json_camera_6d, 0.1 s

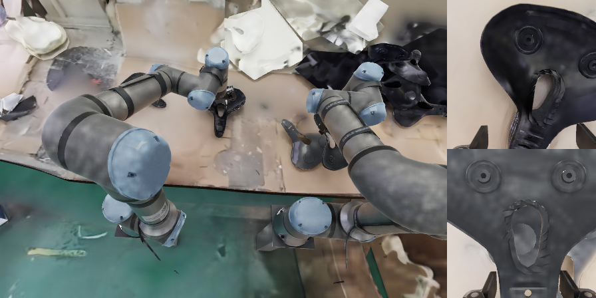R 439 -86 993, -5 49 87, -83 46 -31, 66. L -29 -190 1018, -3 30 95, 95 -29 12, 88. Camera 959, 2 -46 -89
{"right": {"position": [0.439, -0.086, 0.993], "rotation": [0.551, 0.739, -0.388, -0.833, 0.460, -0.307], "gripper": 0.066}, "left": {"position": [-0.029, -0.190, 1.018], "rotation": [-0.313, -0.909, 0.276, 0.949, -0.290, 0.120], "gripper": 0.088}}

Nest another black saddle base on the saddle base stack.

{"right": {"position": [0.431, -0.093, 0.984], "rotation": [0.675, 0.659, -0.333, -0.736, 0.571, -0.363], "gripper": 0.026}, "left": {"position": [-0.037, -0.195, 1.012], "rotation": [-0.446, -0.874, 0.195, 0.895, -0.430, 0.120], "gripper": 0.088}}
